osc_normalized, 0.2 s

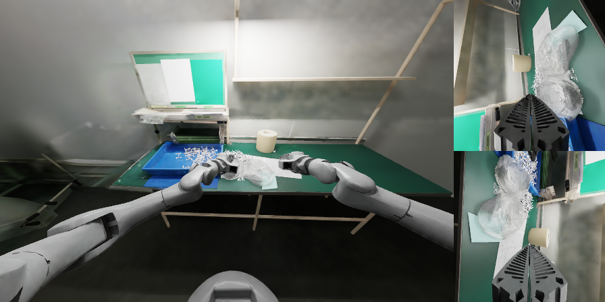R 653 -295 213, 88 6 -47, 47 3 88, 0. L 698 -9 192, 85 -38 -37, -34 15 -93, 0. Base. Camera 53 25 652, 84 0 -54, -1 -100 -1

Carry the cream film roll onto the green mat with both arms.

[0.000, 0.000, 0.000, 0.000, 0.000, 0.000, 1.00, 0.000, 0.000, 0.000, 0.000, 0.000, 0.000, 1.00, 0.059, -0.014, -0.005]
